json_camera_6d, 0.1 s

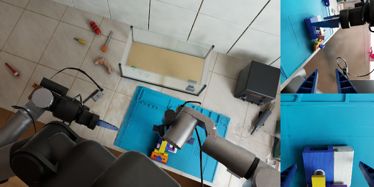R 126 181 996, 0 25 97, 94 32 -8, 102. L -100 133 908, 87 41 26, 28 2 -96, 28. Camera 1055, 0 -27 -96
{"right": {"position": [0.126, 0.181, 0.996], "rotation": [0.331, -0.913, 0.237, 0.944, 0.321, -0.081], "gripper": 0.102}, "left": {"position": [-0.100, 0.133, 0.908], "rotation": [0.401, -0.911, 0.099, 0.276, 0.017, -0.961], "gripper": 0.028}}

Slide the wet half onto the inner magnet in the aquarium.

{"right": {"position": [0.125, 0.196, 1.023], "rotation": [0.335, -0.907, 0.255, 0.942, 0.324, -0.085], "gripper": 0.102}, "left": {"position": [-0.100, 0.133, 0.908], "rotation": [0.401, -0.910, 0.101, 0.276, 0.015, -0.961], "gripper": 0.028}}
